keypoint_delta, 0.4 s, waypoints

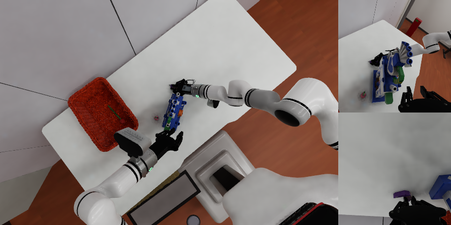R 21 809 200, -66 71 26, -36 0 -93, 11. L 24 593 -18, 58 66 47, 81 -45 -37, 27. Camera 825, 0 100 9, 100 0 0

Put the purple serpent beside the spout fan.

R499498501497500489505500510 L500500500503498498496502502
